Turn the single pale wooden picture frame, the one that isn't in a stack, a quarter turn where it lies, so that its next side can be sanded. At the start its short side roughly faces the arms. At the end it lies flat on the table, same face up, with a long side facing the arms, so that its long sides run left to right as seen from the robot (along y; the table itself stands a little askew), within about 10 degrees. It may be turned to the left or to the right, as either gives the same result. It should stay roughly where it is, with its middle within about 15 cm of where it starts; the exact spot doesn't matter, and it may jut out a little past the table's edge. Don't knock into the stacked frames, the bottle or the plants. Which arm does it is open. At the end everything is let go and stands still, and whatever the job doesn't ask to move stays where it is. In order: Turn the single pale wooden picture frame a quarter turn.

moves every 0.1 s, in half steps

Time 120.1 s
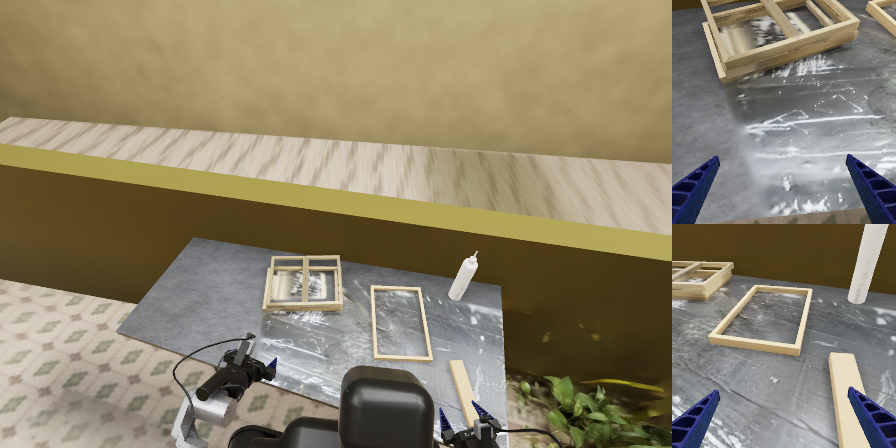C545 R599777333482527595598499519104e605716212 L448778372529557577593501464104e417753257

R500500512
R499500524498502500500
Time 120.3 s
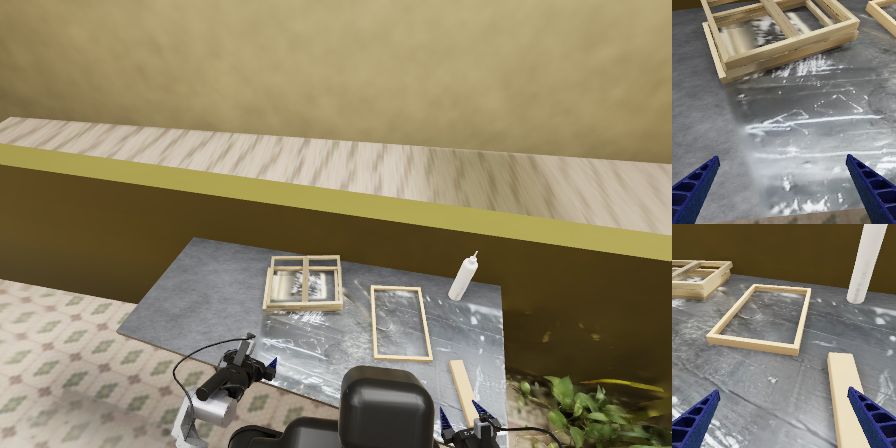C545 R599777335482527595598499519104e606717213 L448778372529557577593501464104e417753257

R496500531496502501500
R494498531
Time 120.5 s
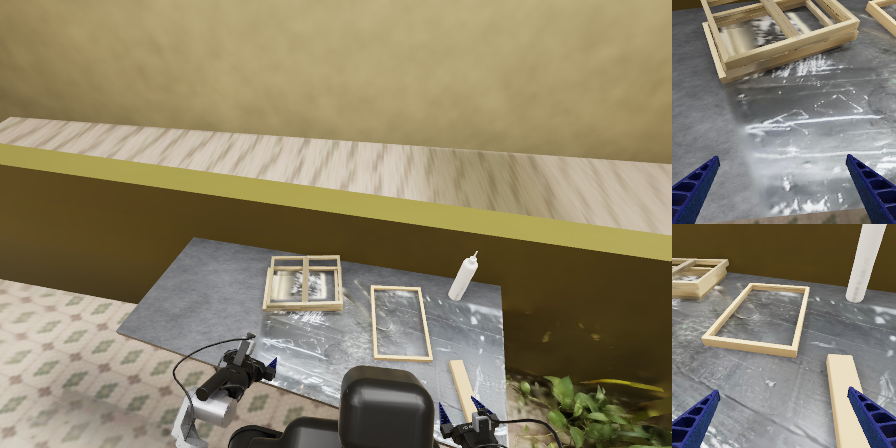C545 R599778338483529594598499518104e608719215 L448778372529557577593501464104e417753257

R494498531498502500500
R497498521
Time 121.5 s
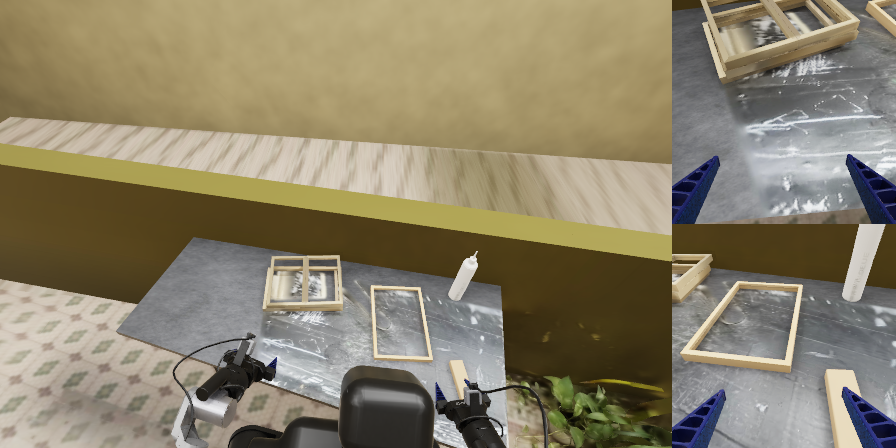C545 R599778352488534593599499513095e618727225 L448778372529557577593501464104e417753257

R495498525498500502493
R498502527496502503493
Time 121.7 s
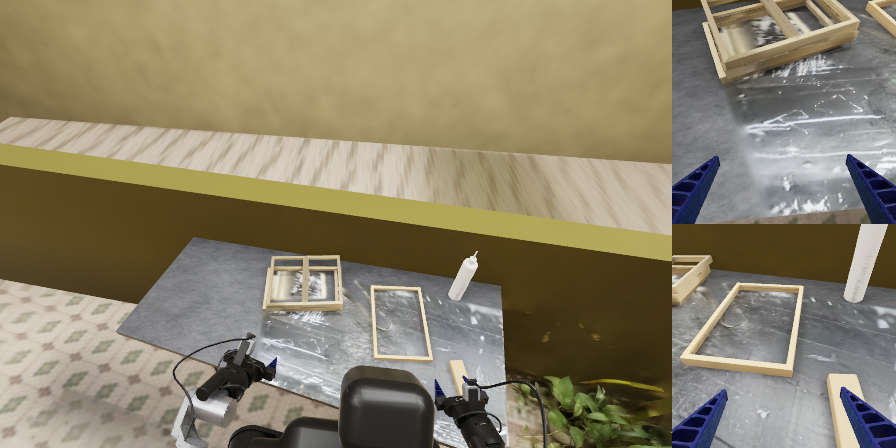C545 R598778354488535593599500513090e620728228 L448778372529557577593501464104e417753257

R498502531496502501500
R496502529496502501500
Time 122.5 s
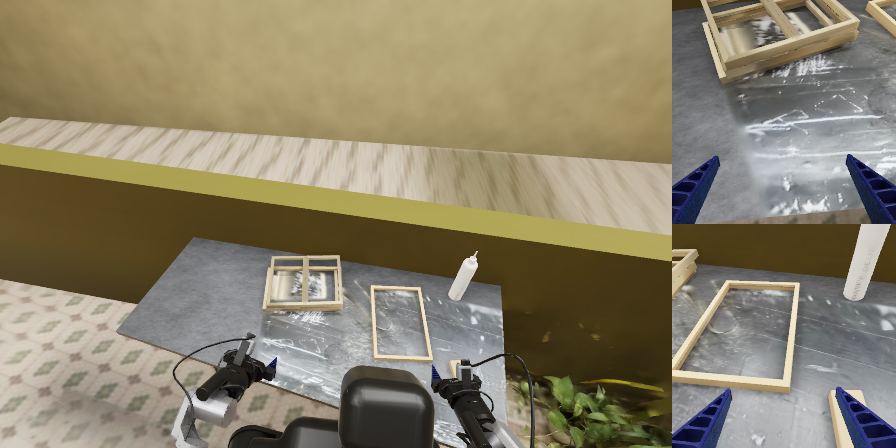C545 R598779365491541591600501509083e628733242 L448778372529557577593501464104e417753257

R498502531494502501500
R498502531496502499500
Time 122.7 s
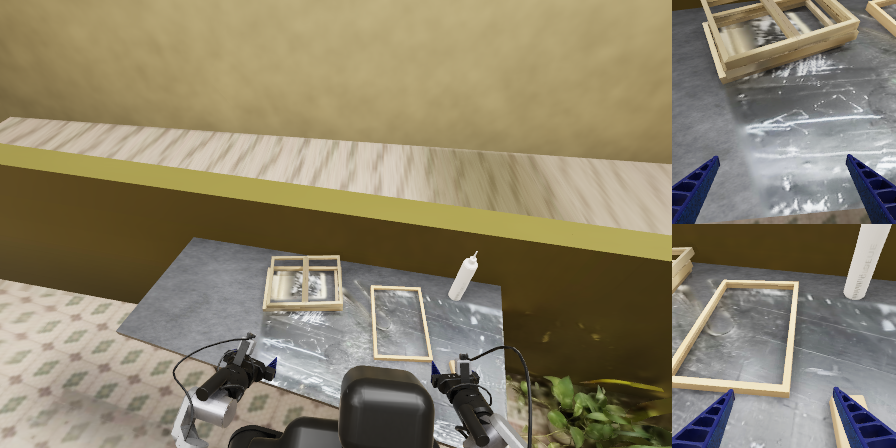C545 R598779368492542590600501508080e630734246 L448778372529557577593501464104e417753257

R498502531496502499500
R498502531494502501500
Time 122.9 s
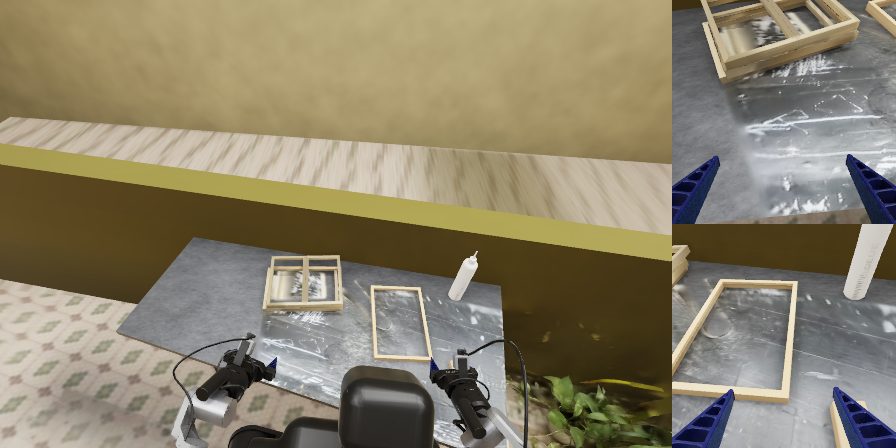C545 R598780371493544590600501507080e631735250 L448778372529557577593501464104e417753257

R498502531
R499502524496502501500
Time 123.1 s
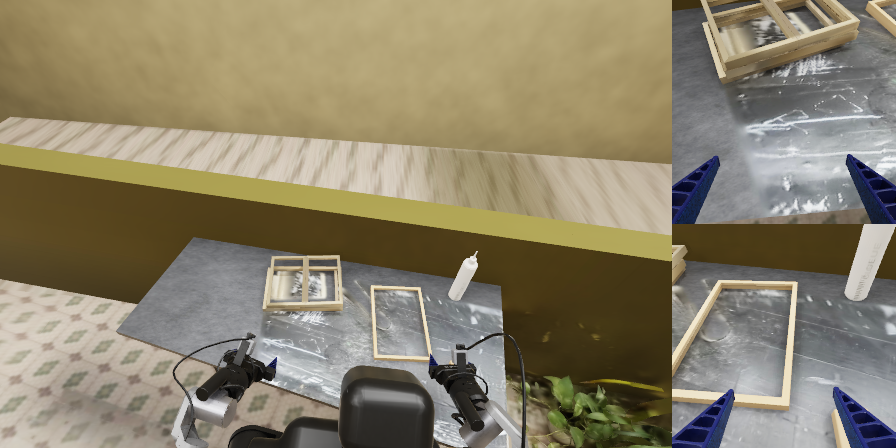C545 R598780374493545589600501507080e632735254 L448778372529557577593501464104e417753257

R499504522494502501491
R500504526494502499491
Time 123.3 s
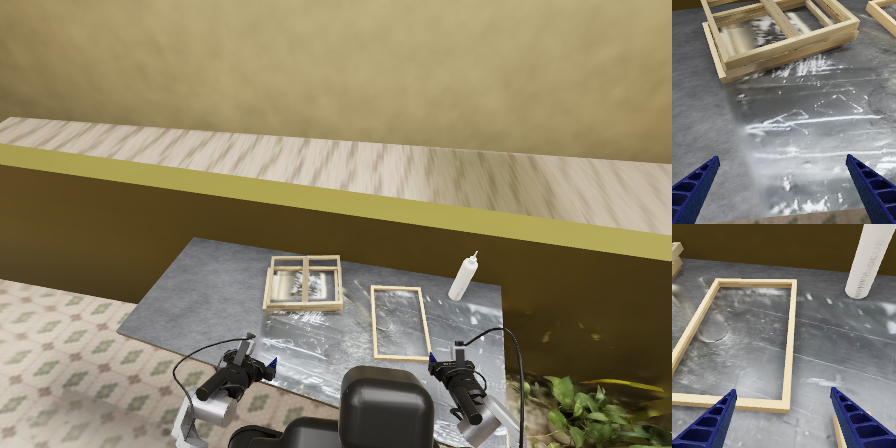C545 R597780376494547588600502506074e633735258 L448778372529557577593501464104e417753257

R500504530494502499495
R498504531494502499500
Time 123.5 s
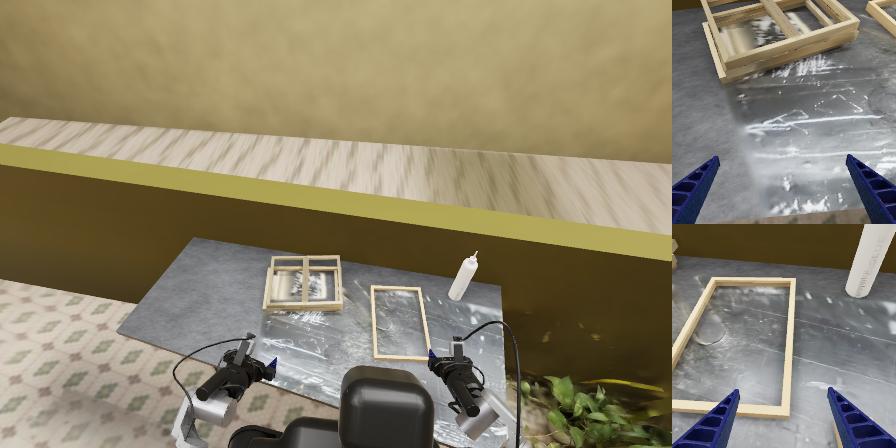C545 R597781379495549587600502505072e633736262 L448778372529557577593501464104e417753257

R500502530494502499500
R498504531494502499500
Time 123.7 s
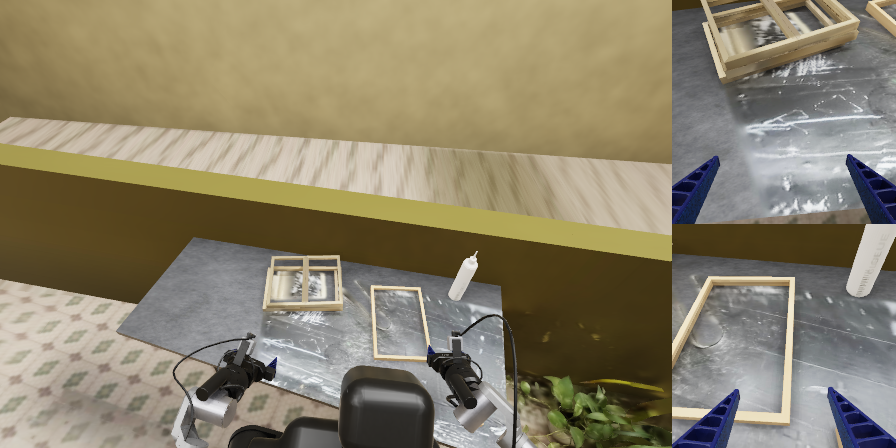C545 R597781382496551586600502504072e633736267 L448778372529557577593501464104e417753257

R500502530494502499500
R499502524
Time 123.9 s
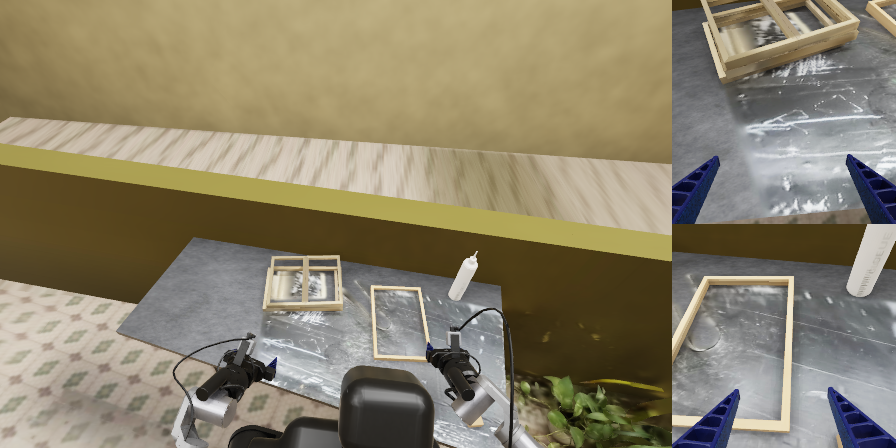C545 R597781384496553585600502504072e634737270 L448778372529557577593501464104e417753257

R499504524494500501489
R500508526490500499489
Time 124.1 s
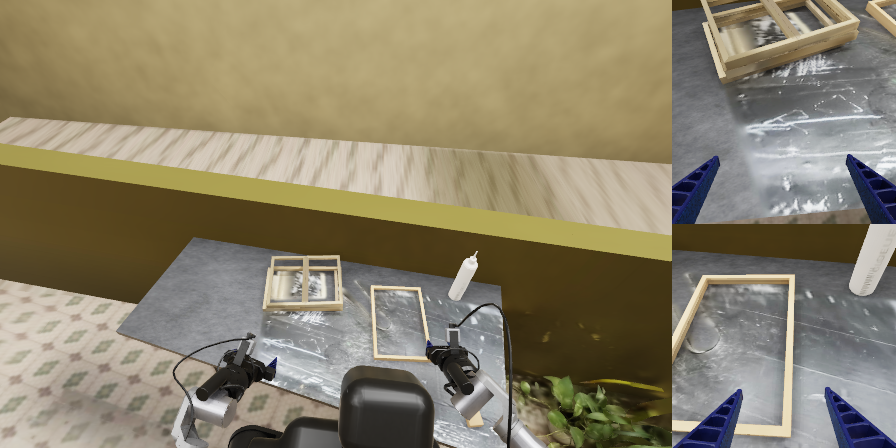C545 R597782387496556583600502503065e634737274 L448778372529557577593501464104e417753257

R500504530490502499494
R500504530490502499500
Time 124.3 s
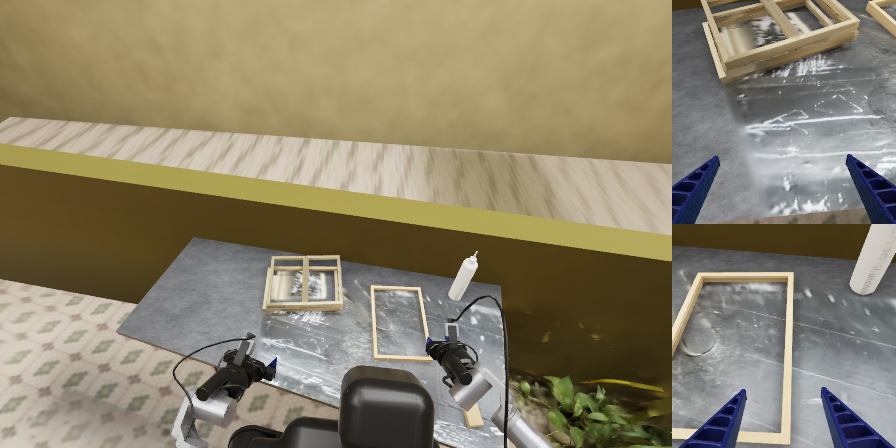C545 R597782390497559581600502503062e633736279 L448778372529557577593501464104e417753257

R500506530492500499500
R500504530492502499500
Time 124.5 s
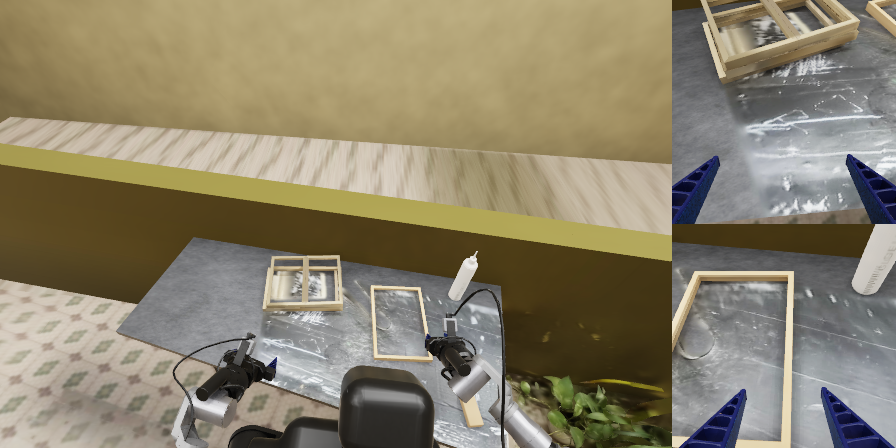C545 R597783393497561579600502502062e633736283 L448778372529557577593501464104e417753257

R500506528490502499500
R497502523494500499500
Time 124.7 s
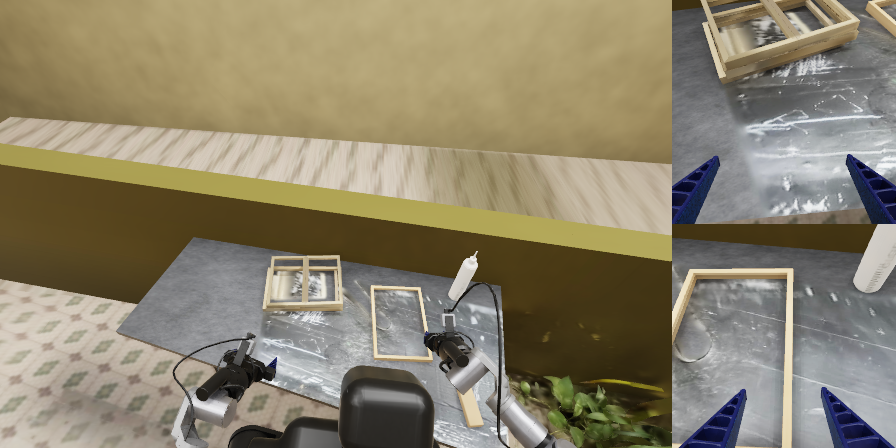C545 R597783396497563577600502502062e632736287 L448778372529557577593501464104e417753257

R501506522492500499489
R499510522488500500489
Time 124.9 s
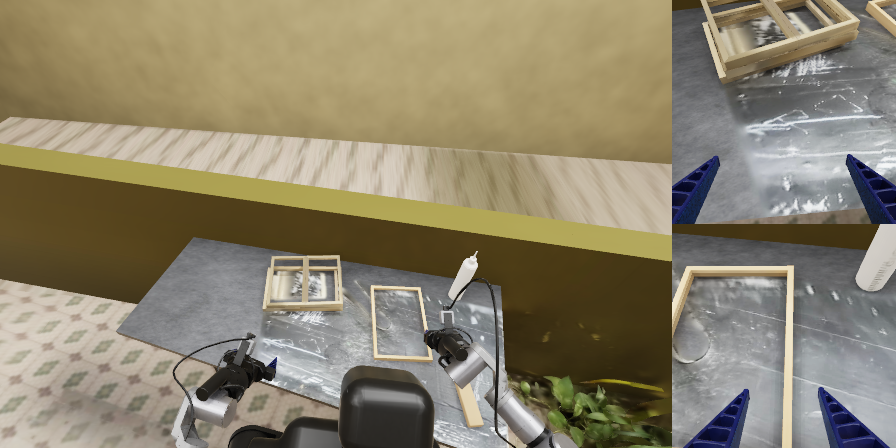C545 R597784398497566575600502502054e631736291 L448778372529557577593501464104e417753257

R500506526488502500494
R499508524488502500500
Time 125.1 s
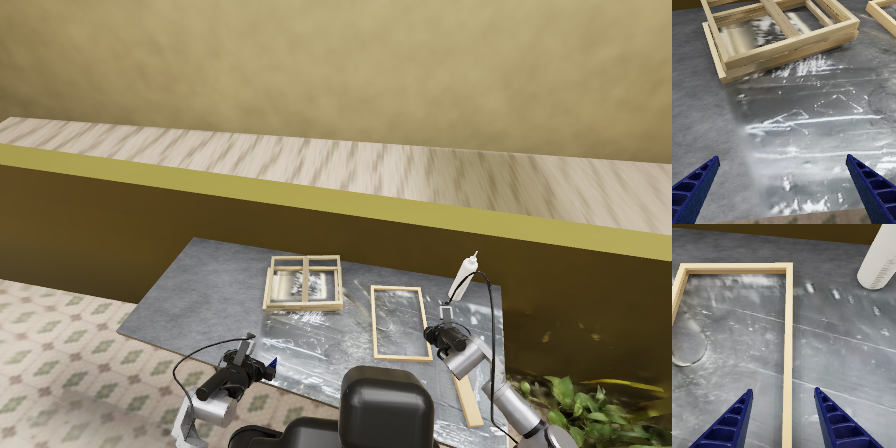C545 R597785400498569573600502501051e630736294 L448778372529557577593501464104e417753257

R499508522490500499500
R500506518492500499500
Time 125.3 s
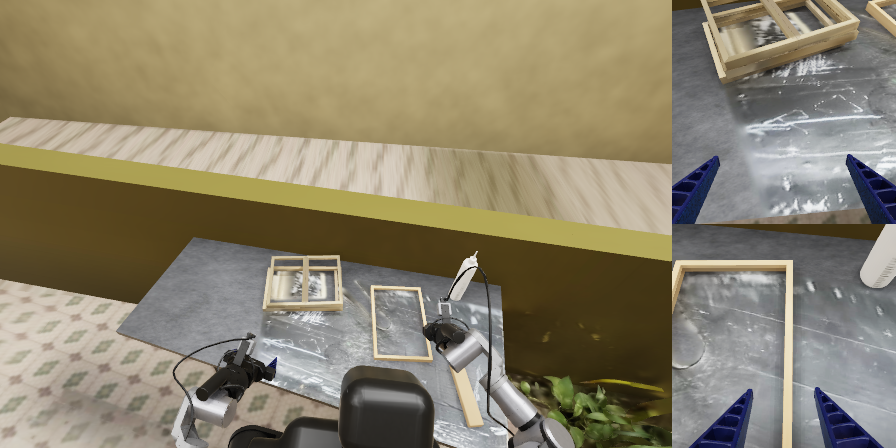C545 R597786402498572569600502501051e628735298 L448778372529557577593501464104e417753257

R500506516492500499500
R499504510
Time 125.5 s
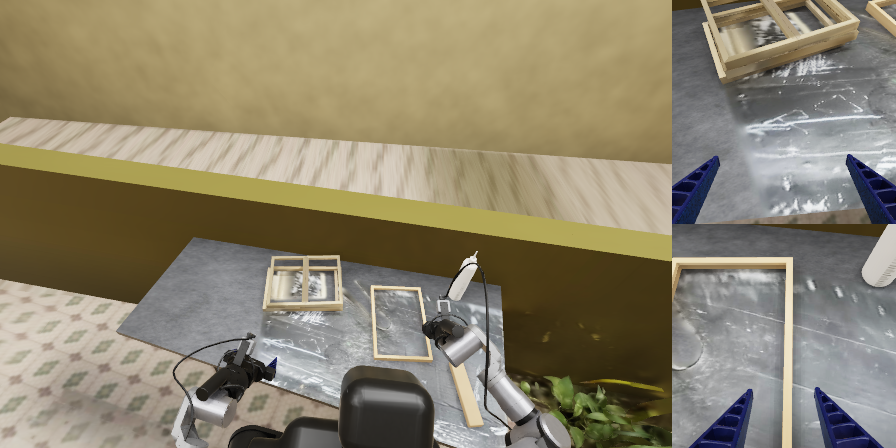C545 R597786404498574568600501501051e627735301 L448778372529557577593501464104e417753257

R499504508494502501500
R499508508490502499500
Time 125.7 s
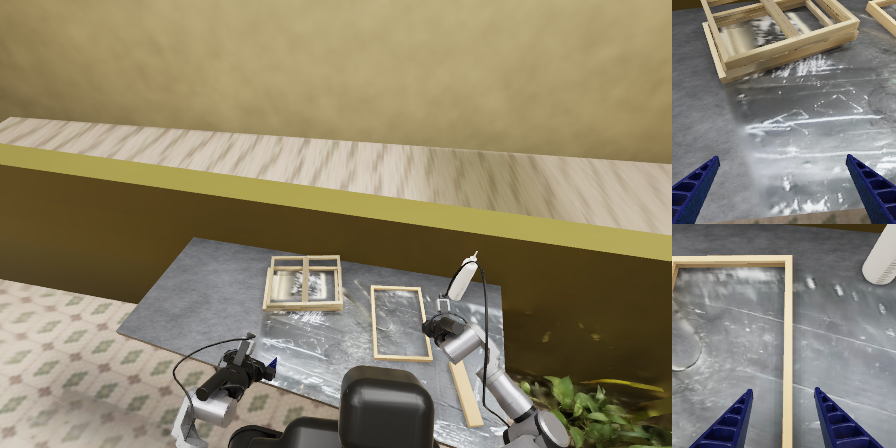C545 R597787404499575566600502500051e626735303 L448778372529557577593501464104e417753257

R500506512490500499500
R499506510490500499500
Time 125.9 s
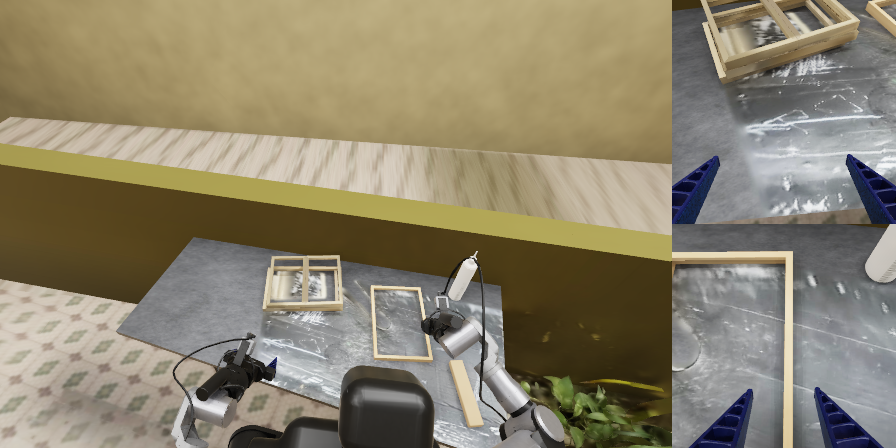C545 R597787405499577564600502500051e625735305 L448778372529557577593501464104e417753257

R499506508492500499500
R497506508492500499500
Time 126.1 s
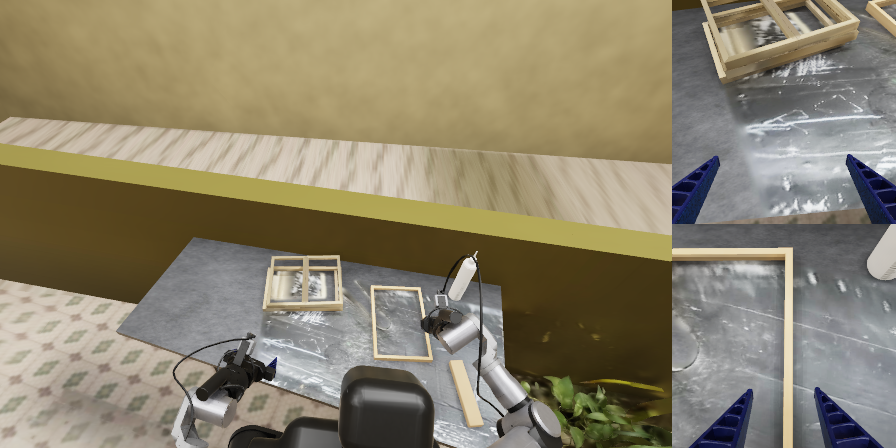C545 R597788406499579561600501500051e624734307 L448778372529557577593501464104e417753257

R499506508492500499500
R499504508492500499500
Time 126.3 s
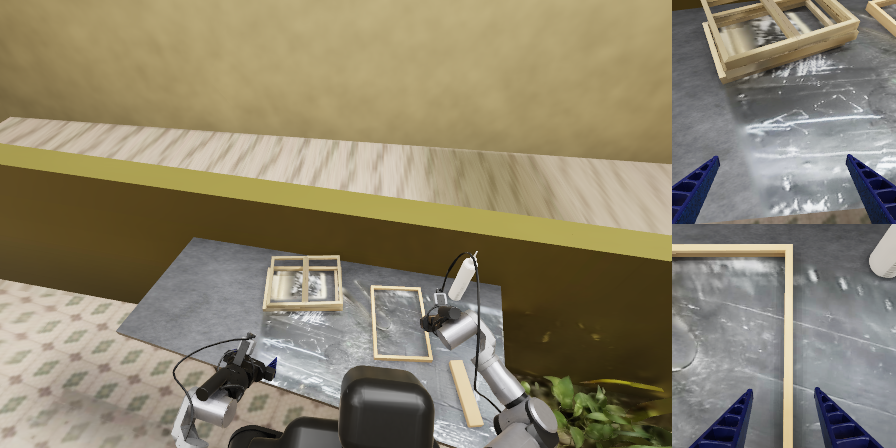C545 R597788407499581558600501500051e623734310 L448778372529557577593501464104e417753257

R501504506492502499500
R501506506492502499500
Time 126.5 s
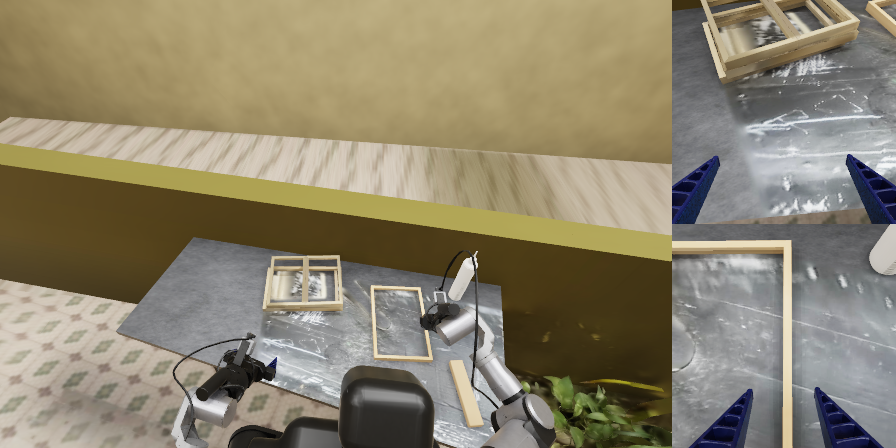C545 R597789408500583556600501499051e621733312 L448778372529557577593501464104e417753257

R499510504490502499500
R499510504488502500500
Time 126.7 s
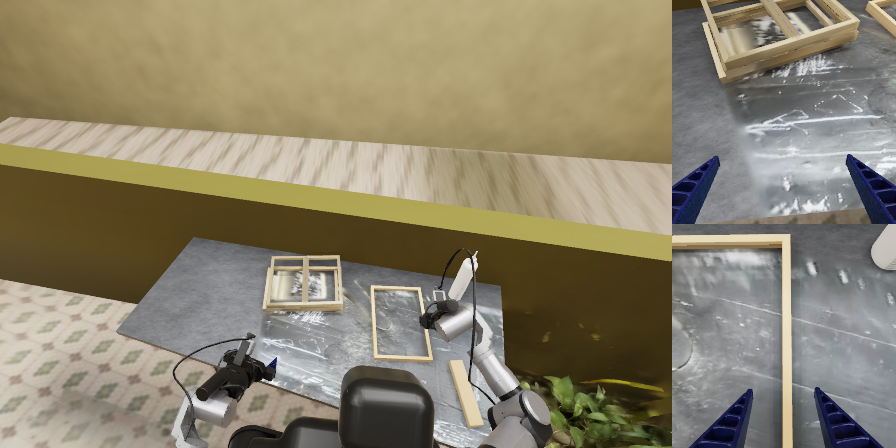C545 R597790408500585553600500498051e620733314 L448778372529557577593501464104e417753257

R499508504488502500500
R501508506488502500500
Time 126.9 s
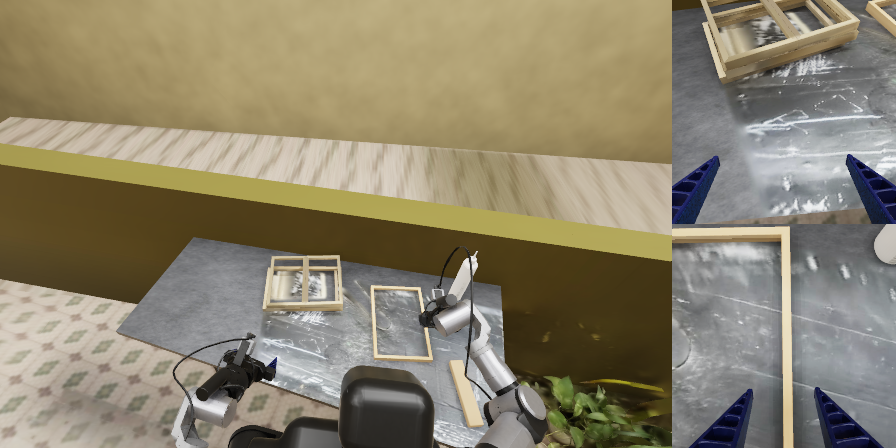C545 R597791408501587549600500498051e618732316 L448778372529557577593501464104e417753257

R500506502492500499500
hold
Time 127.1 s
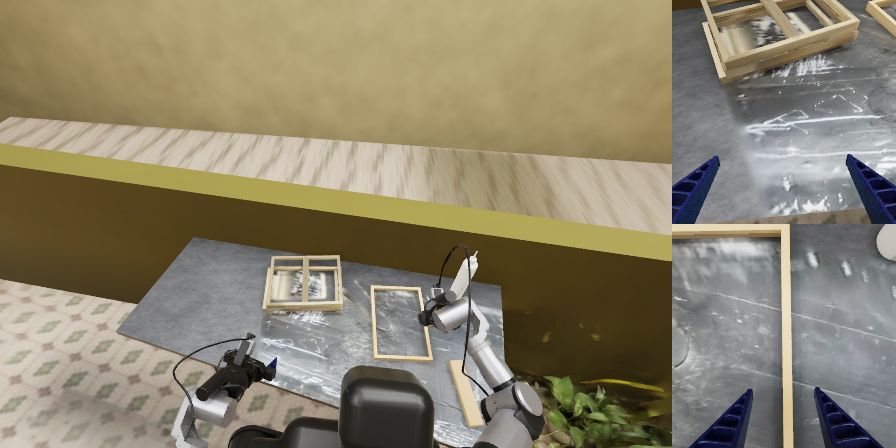C545 R597791409501588547600500498051e616732318 L448778372529557577593501464104e417753257

hold
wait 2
R499510506
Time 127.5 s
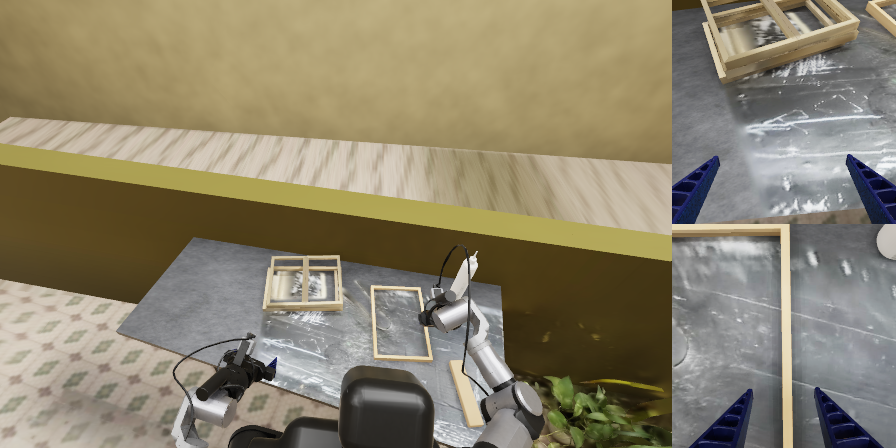C545 R597791409501588547600500498051e616732318 L448778372529557577593501464104e417753257

R500520512
R502526516
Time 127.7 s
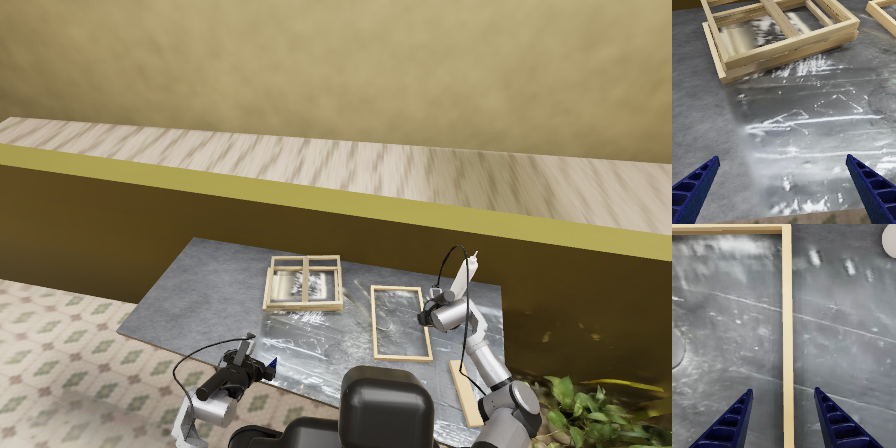C545 R597794410501588547600500498051e615732319 L448778372529557577593501464104e417753257

R504522514
R502522514500502500490
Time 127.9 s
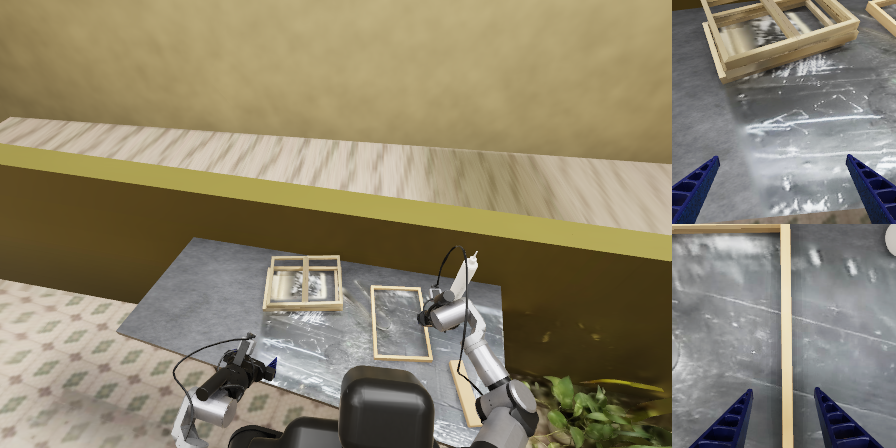C545 R597796411501589546600500498049e614733320 L448778372529557577593501464104e417753257

R502524516502502500490
R502526516502502500494
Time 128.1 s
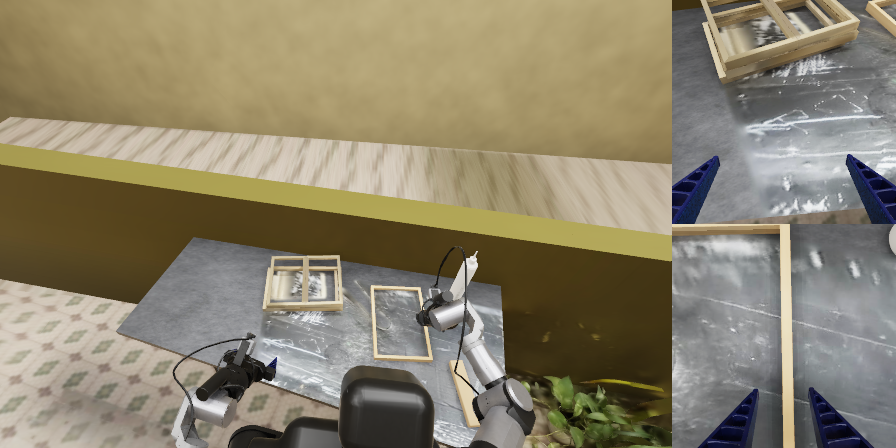C545 R597798413501588547600500497042e613734320 L448778372529557577593501464104e417753257

R504526514
R502524512
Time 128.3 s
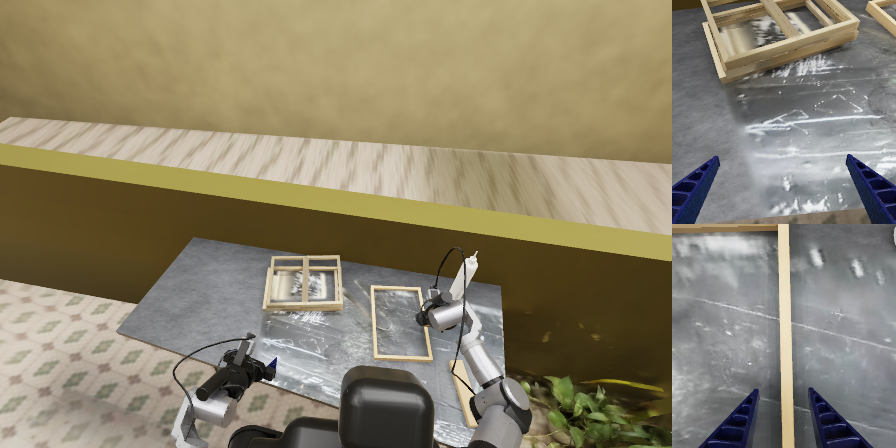C545 R597801414501588547600500497041e611735321 L448778372529557577593501464104e417753257

R502522514
R502524516
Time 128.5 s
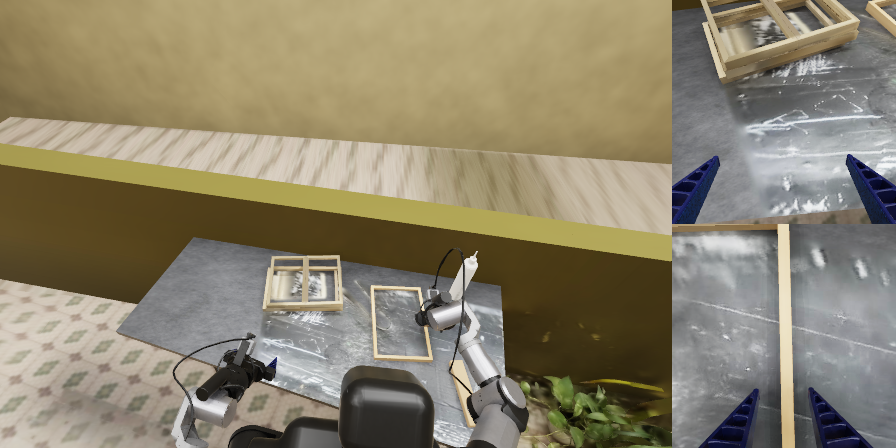C545 R597804415501588547600500497041e609735322 L448778372529557577593501464104e417753257

R504524516
R504522514
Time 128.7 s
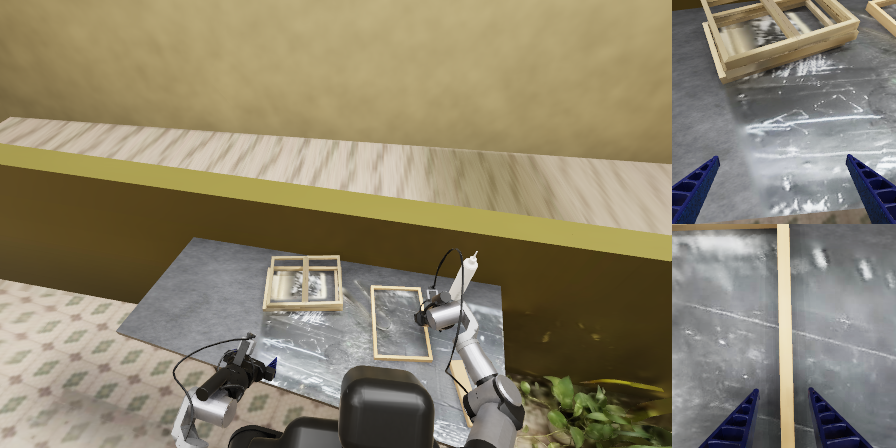C545 R598806417501588547600500497041e607736323 L448778372529557577593501464104e417753257

R504522512
R502522512
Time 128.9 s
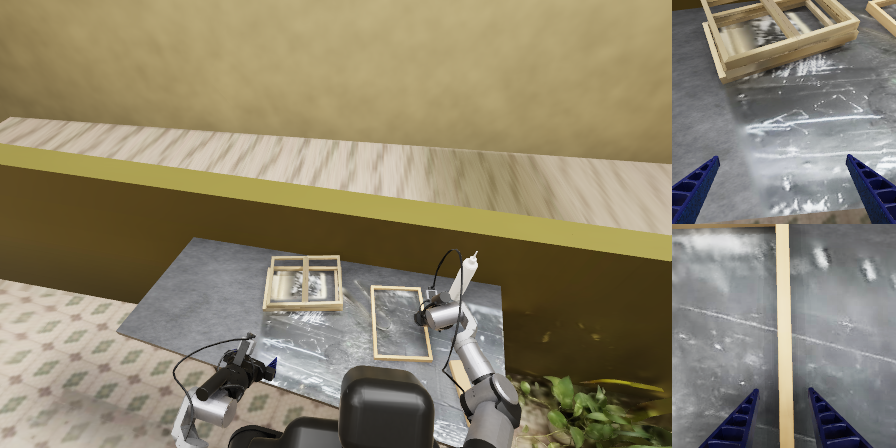C545 R598808418501588547600500497041e606736324 L448778372529557577593501464104e417753257

R502520512
R501510508
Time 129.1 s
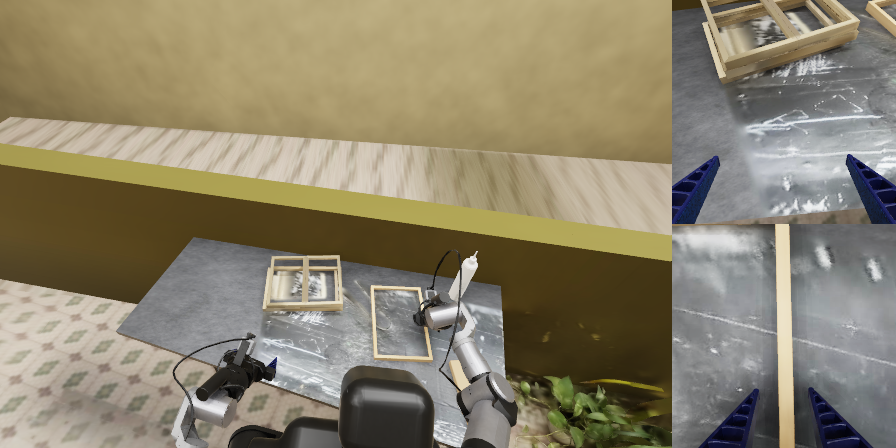C545 R598810419501588547600500497041e604736325 L448778372529557577593501464104e417753257

R501508506
R501508508
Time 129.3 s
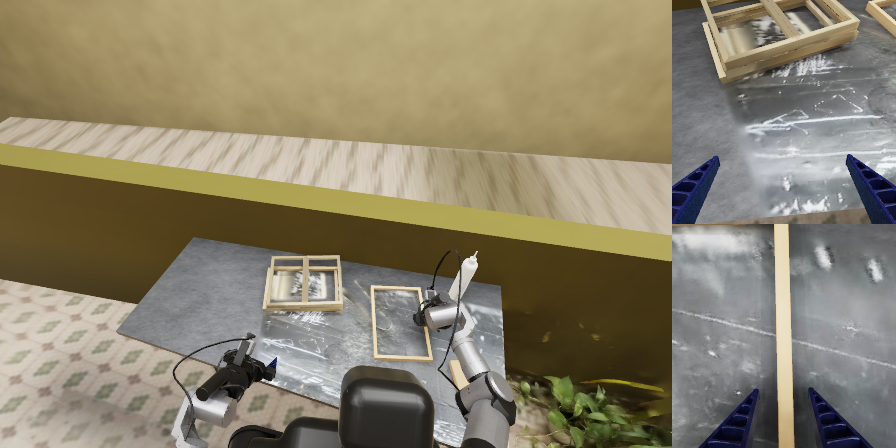C545 R598811419501588547600500497041e603736326 L448778372529557577593501464104e417753257

R501506504500500500460
R502500502500500500460
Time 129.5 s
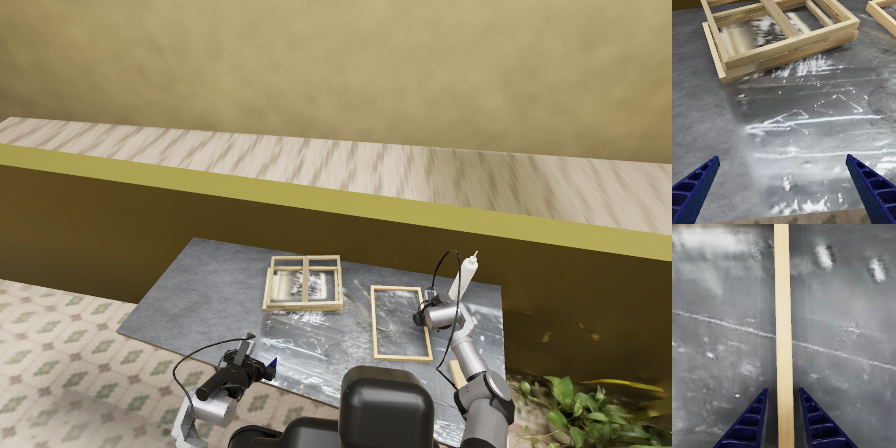C545 R598812420502588547600500497019e602736326 L448778372529557577593501464104e417753257

R500500502500500500474
R500500502500502500490
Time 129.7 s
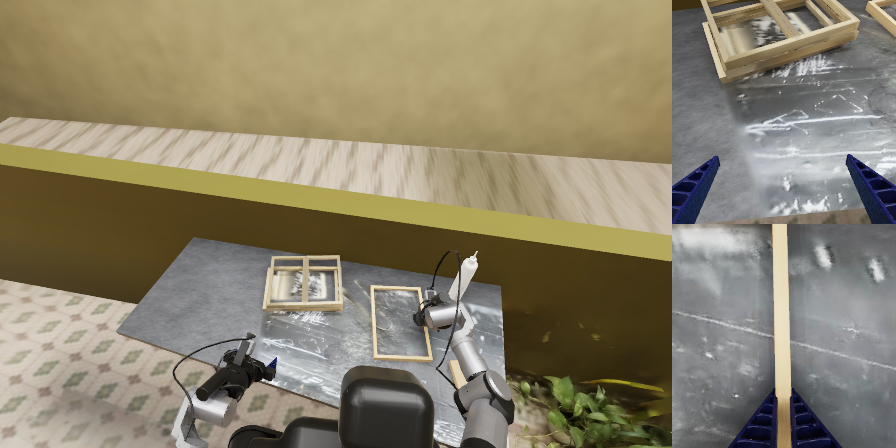C545 R598812420502588547600500496011e602736326 L448778372529557577593501464104e417753257

R498500502500500500489
R498500500500500500489
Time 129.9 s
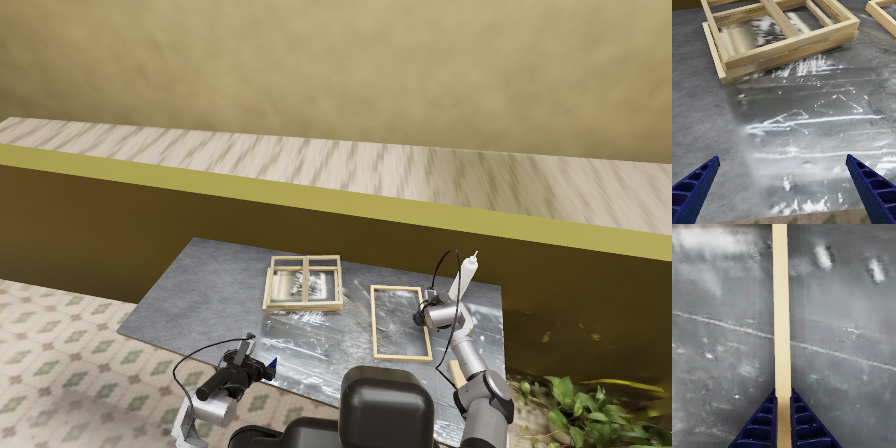C545 R598812420502588547600500496011e602736326 L448778372529557577593501464104e417753257

R500486500
R500472500
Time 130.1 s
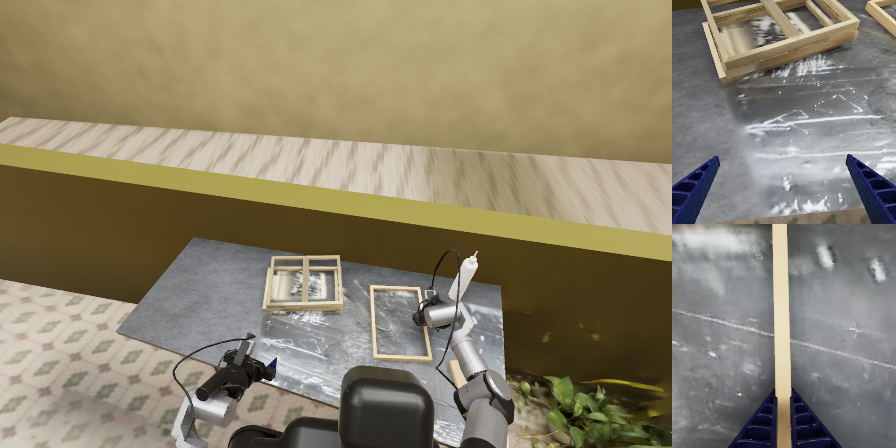C545 R598810419502589546600500497011e603736326 L448778372529557577593501464104e417753257

R502456502
R499446504
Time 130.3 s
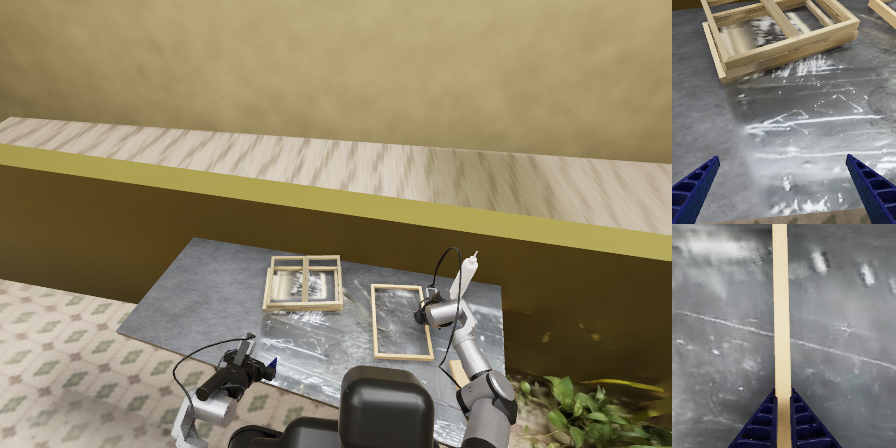C545 R598806419502589546600500496011e604735326 L448778372529557577593501464104e417753257

R499462506
R499484506
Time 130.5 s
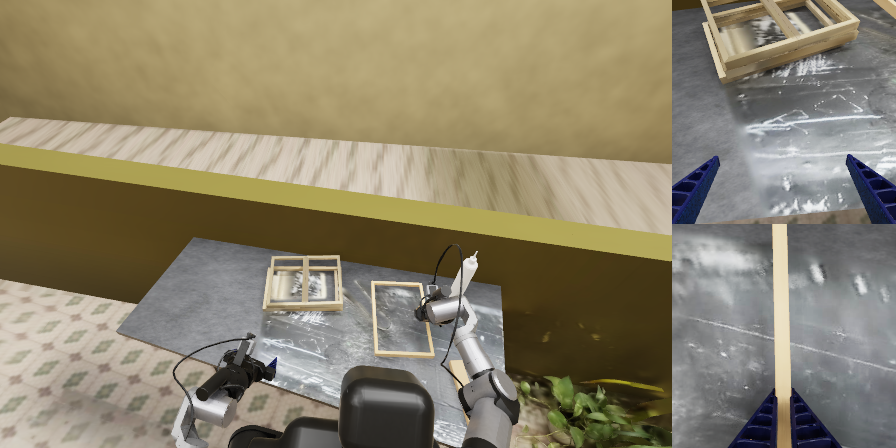C545 R598803420502588547600500497012e605733326 L448778372529557577593501464104e417753257

hold
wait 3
R498498488500510500490
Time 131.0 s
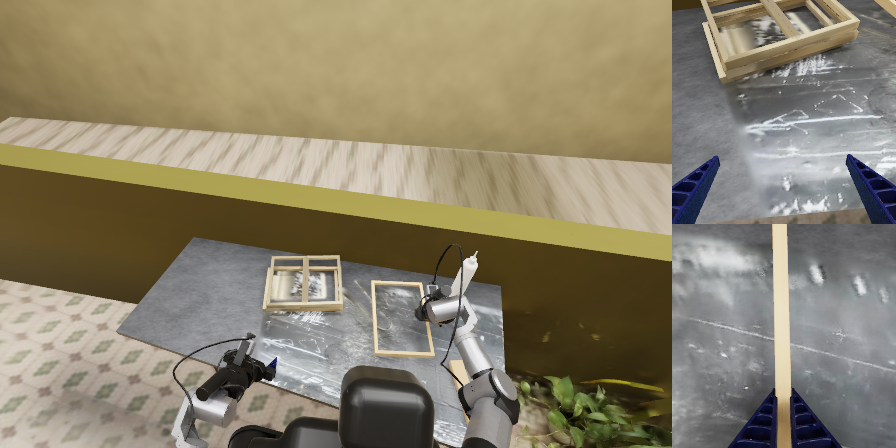C545 R598803420503588547600500495012e605734326 L448778372529557577593501464104e417753257

R497498476500518500490
R499500476500516500490
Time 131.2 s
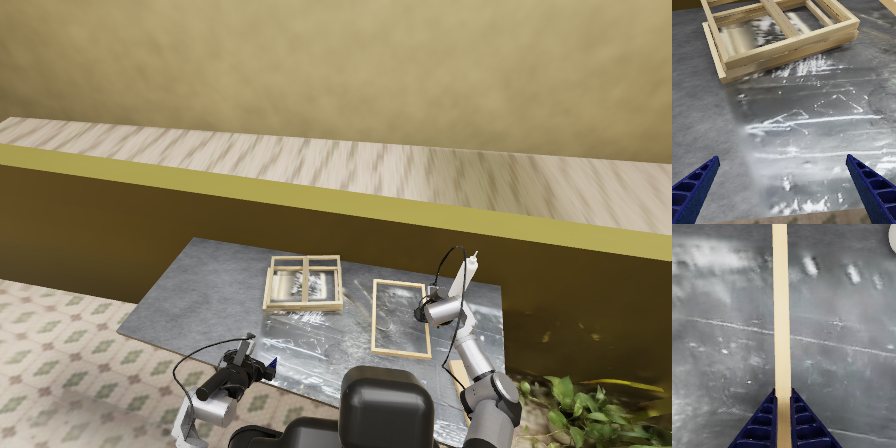C545 R597802417505588546599500488012e606735324 L448778372529557577593501464104e417753257

R498502474500516500490
R496500472500520500490
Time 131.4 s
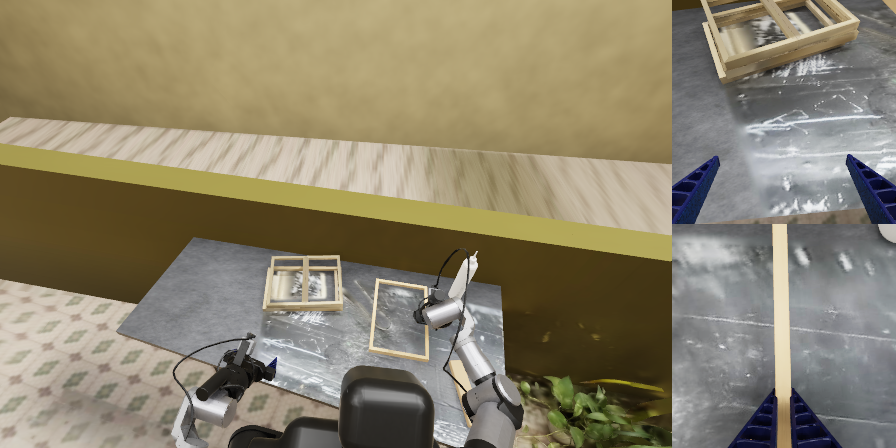C545 R597802415508589546598500481012e607736323 L448778372529557577593501464104e417753257

R494502471500520498490
R495500476500516498490
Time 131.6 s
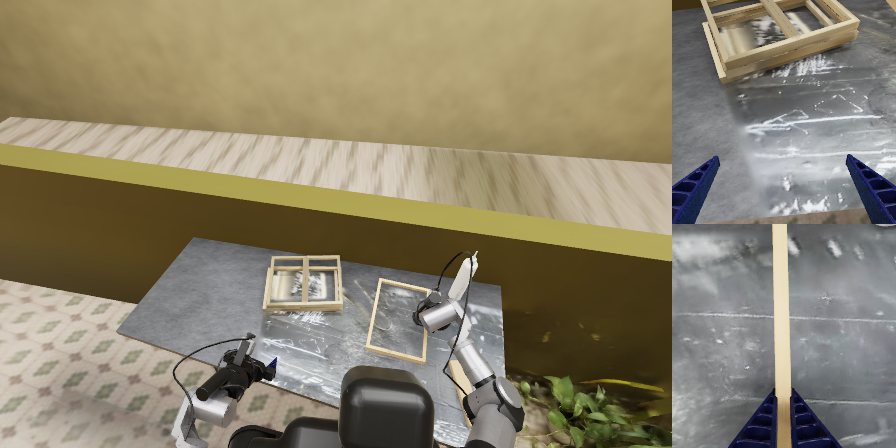C545 R596802412512588545597500474012e608737322 L448778372529557577593501464104e417753257

R494502475500516500490
R492502473500520500490
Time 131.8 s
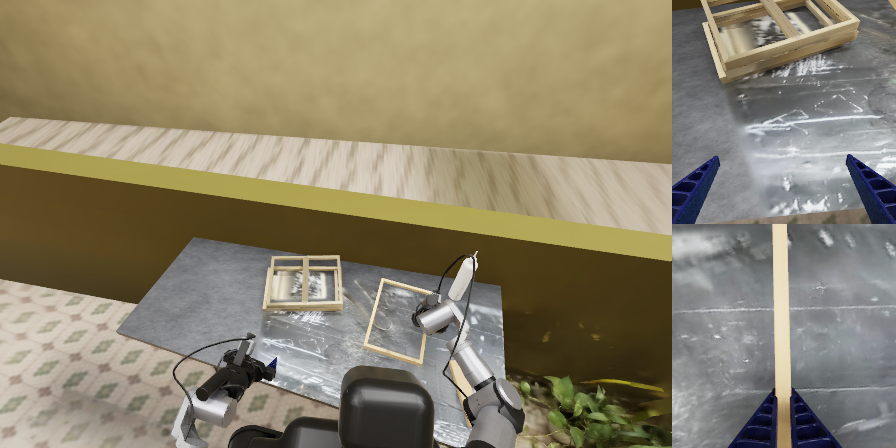C545 R596802410515588544594500467012e608738321 L448778372529557577593501464104e417753257

R492502471500522500490
R491500477500516500490
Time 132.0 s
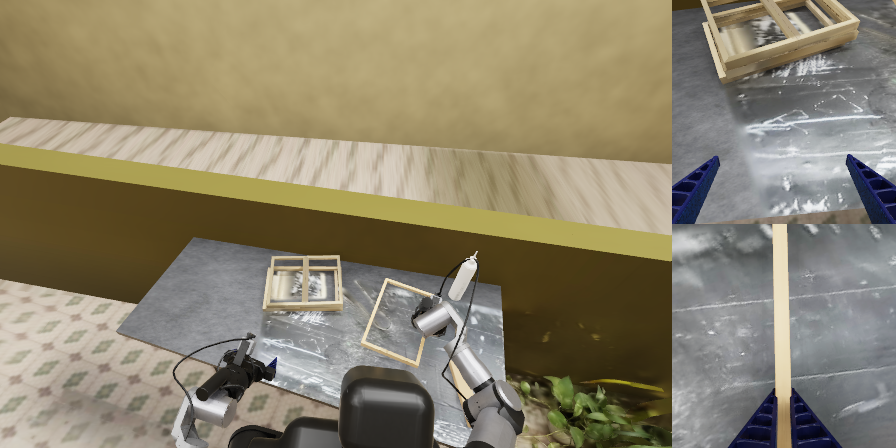C545 R595802407518588543592500460012e608739321 L448778372529557577593501464104e417753257

R491502477500516500490
R489502475500520500490
